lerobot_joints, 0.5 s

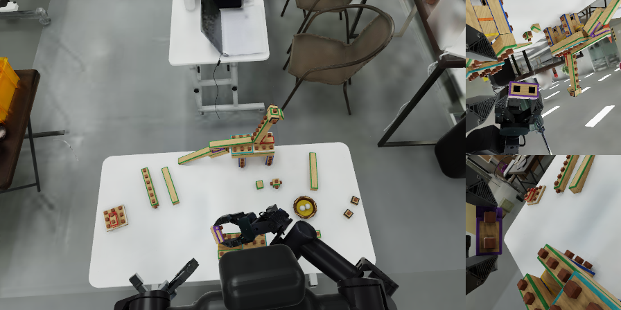R joints -10 -30 44 -112 -155 -3 -54, 308 82 230, 2 80 -61, -84 -31 -44, 63. L joints 8 56 -69 -84 111 -28 -66, 217 181 182, 65 -75 8, -31 -16 94, 47. Camera 7 38 1464, 45 -2 -89, -7 -100 -1
{"right_j1.pos": -9.9, "right_j2.pos": -29.9, "right_j3.pos": 43.6, "right_j4.pos": -111.6, "right_j5.pos": -155.0, "right_j6.pos": -3.0, "right_j7.pos": -54.3, "right_grip.pos": 61, "left_j1.pos": 8.2, "left_j2.pos": 55.7, "left_j3.pos": -69.2, "left_j4.pos": -83.9, "left_j5.pos": 110.8, "left_j6.pos": -28.3, "left_j7.pos": -66.3, "left_grip.pos": 46}

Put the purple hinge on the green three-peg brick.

{"right_j1.pos": -11.4, "right_j2.pos": -36.3, "right_j3.pos": 41.7, "right_j4.pos": -117.1, "right_j5.pos": -149.2, "right_j6.pos": -0.9, "right_j7.pos": -60.5, "right_grip.pos": 21, "left_j1.pos": 9.2, "left_j2.pos": 69.4, "left_j3.pos": -69.7, "left_j4.pos": -100.3, "left_j5.pos": 108.3, "left_j6.pos": -30.4, "left_j7.pos": -48.3, "left_grip.pos": 46}
